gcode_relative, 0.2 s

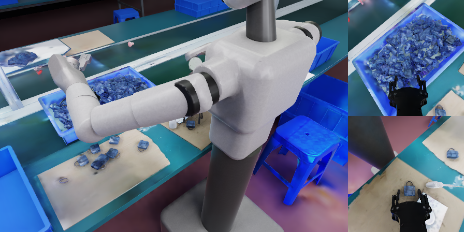R 268 -30 29, -40 39 -83, 69 72 1, 62. L 613 311 109, 45 -26 -86, -62 -78 -9, 69. Camera -306 527 742, 59 -47 -65, -62 -78 0

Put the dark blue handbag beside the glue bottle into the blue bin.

T1 G91 G1 X-3.9 Y3.3 Z-8.0 A0.3 B0.0 C-0.2 S51.2
T2 G91 G1 X0.0 Y0.0 Z0.0 A0.0 B0.0 C0.0 S70.0
